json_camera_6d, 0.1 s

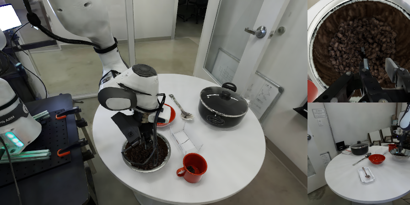R -35 168 683, -3 77 64, -58 -54 62, 32. Camera 658, 3 -77 -64
{"arm": {"position": [-0.035, 0.168, 0.683], "rotation": [-0.816, 0.350, -0.460, -0.577, -0.536, 0.617], "gripper": 0.032}}

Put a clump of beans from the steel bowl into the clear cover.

{"arm": {"position": [-0.037, 0.185, 0.694], "rotation": [-0.839, 0.329, -0.433, -0.543, -0.549, 0.635], "gripper": 0.032}}
